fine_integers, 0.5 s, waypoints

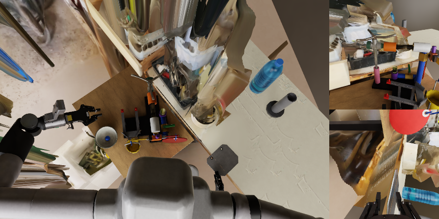R 118 -240 2, 94 12 -30, 30 4 95, 28. L 360 287 141, 32 -88 -35, -94 -34 0, 17. Camera 46 10 1223, 30 -1 -95, 3 -100 1
11814,-24012,224,13512,15447,11274,2804,36001,28745,14063,17576,-12338,12232,1720

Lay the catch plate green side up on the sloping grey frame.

14807,-23105,448,13465,15416,11337,0,35997,28742,14062,17566,-12339,12224,1812
